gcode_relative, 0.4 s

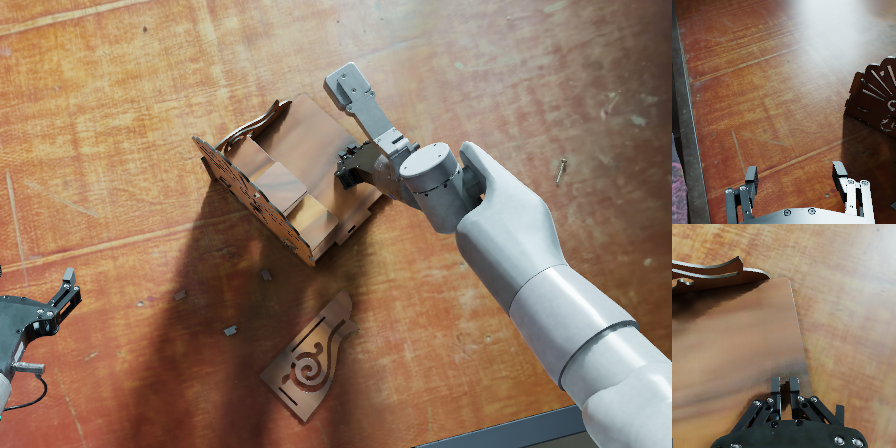R 522 -43 29, 52 28 -81, 48 -88 0, 8. L 371 326 234, 81 -19 -56, -26 -96 -4, 70. Camera 143 44 1075, 26 -5 -96, -17 -98 0

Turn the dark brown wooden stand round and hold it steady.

T1 G91 G1 X-0.8 Y-1.1 Z11.5 A-0.1 B-0.1 C0.1 S24.3
T2 G91 G1 X1.3 Y-18.9 Z-0.1 A0.9 B9.3 C4.0 S43.8
